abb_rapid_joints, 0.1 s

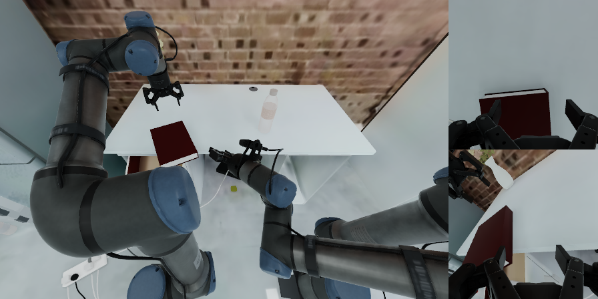R joints -16 -80 -133 7 56 54, 410 93 46, 75 56 -35, 28 -75 -59, 70. L joints -76 -101 -62 -101 90 -8, 601 311 118, 10 1 -99, 36 -93 3, 87. Camera 3 74 529, 65 -1 -76, -1 -100 0
T_ROB_R: MoveAbsJ [-16.3,-79.7,-132.7,7.4,55.6,53.5], vmax, fine, tool0;
T_ROB_R: g_MoveTo 70.5;
T_ROB_L: MoveAbsJ [-76.4,-101.3,-62.0,-100.6,89.6,-8.3], vmax, fine, tool0;
T_ROB_L: g_MoveTo 87.2;

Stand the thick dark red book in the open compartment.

T_ROB_R: MoveAbsJ [-16.8,-84.6,-134.7,20.7,60.5,63.6], vmax, fine, tool0;
T_ROB_R: g_MoveTo 70.0;
T_ROB_L: MoveAbsJ [-79.9,-93.7,-67.9,-88.7,88.8,-3.7], vmax, fine, tool0;
T_ROB_L: g_MoveTo 87.0;
